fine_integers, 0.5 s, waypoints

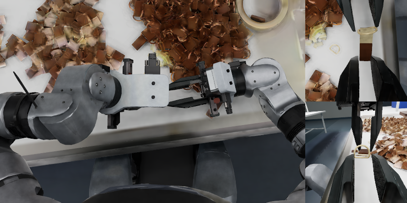R 190 -14 87, -18 98 2, 98 18 -7, 20. L 187 32 86, -1 -39 -92, -100 1 1, 13. Camera 133 -6 715, 8 3 -100, -1 -100 -3
18984,-1353,8652,-10934,-12288,-10292,1962,18716,3191,8551,19919,-20029,3907,1319

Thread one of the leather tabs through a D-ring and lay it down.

18846,-1127,8408,-11231,-12255,-10585,0,18811,3319,8512,20021,-20001,3899,0
